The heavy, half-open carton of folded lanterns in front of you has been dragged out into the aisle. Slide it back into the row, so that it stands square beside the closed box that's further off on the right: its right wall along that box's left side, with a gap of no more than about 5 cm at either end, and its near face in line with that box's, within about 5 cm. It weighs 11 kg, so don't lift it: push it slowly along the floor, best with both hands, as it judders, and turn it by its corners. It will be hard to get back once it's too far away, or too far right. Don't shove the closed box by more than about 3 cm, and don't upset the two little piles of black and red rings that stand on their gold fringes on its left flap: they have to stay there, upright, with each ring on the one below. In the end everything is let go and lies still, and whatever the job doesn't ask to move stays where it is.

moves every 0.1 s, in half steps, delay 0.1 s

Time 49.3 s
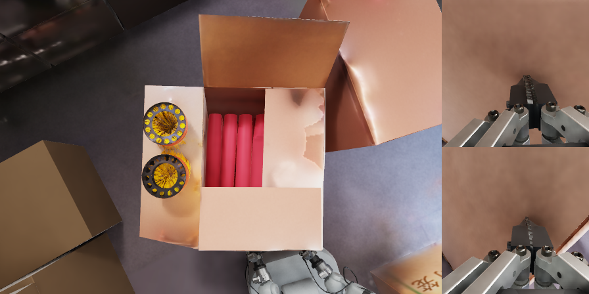C586 R600844163447538576569468565000e700750085 L536845163470539587580461545000e551750036

R540454608517518502500 L525450554514506499500
R541454612517518502500 L525448554515506501500
R541452613517518502500 L524448556515506501500
R500500500500500500500 L500500500500500500500
L500500500
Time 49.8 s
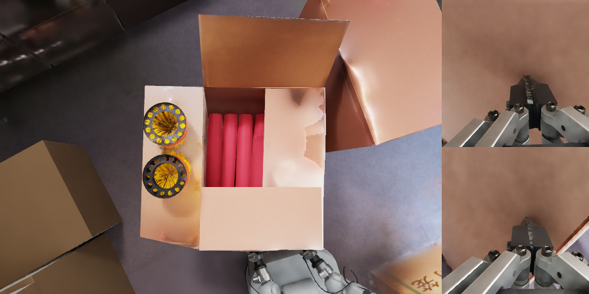C586 R601844163447537576569467564000e700750085 L537845163470539587580460545000e551750036

R500500502 L500500500
hold
hold
hold
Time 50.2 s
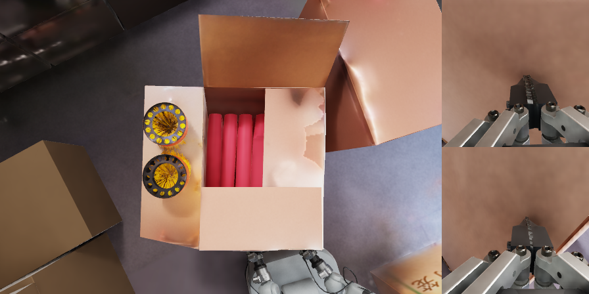C586 R601844163448537577570467564000e699750085 L537845163470539587580460545000e551750036

hold
L502498501502502501500
R502500501499500502500 L505498503505502503500
R503498505 L508494508
R505496511 L509492512
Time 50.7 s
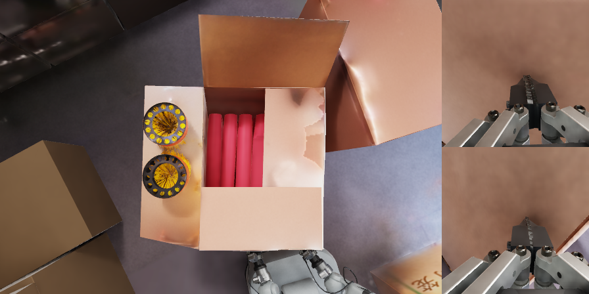C586 R601844163447537576570468564000e700750085 L537844163470537588581461544000e551750037

R511490528502502500500 L513484521504502499500
R517482545506506501500 L517474529508504498500
R522476558508508500500 L521468536510504498500
R526470574511512502500 L523460546512506499500
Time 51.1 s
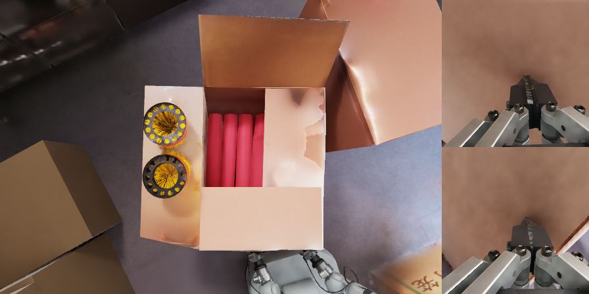C586 R601844163447538576569468565000e700750086 L537844163470538587580461545000e551750037

R531464587513514501500 L527452553514506499500
R539458602515516503500 L531444560516508498500
R548454616515516503500 L541440568516506498500
R558448630517516504500 L549434575518506498500
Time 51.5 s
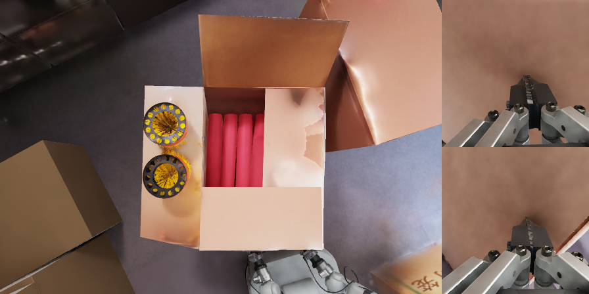C586 R602844164447538576569468564000e701749086 L538844163470538587580460545000e552750037

R555448629517514504500 L544434574518504500500
R500500500500500500500 L500500500500500500500
R500500500500500500500 L500500500500500500500
R497496503 L492496502
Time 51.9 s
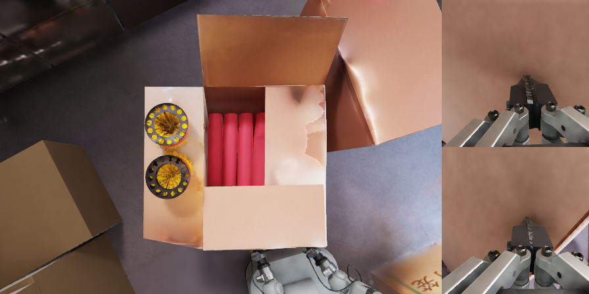C586 R605844166448537577570466563000e702749086 L541844164470539587579459545000e553750037

L492496502
L494496501
L494496501
L494496501
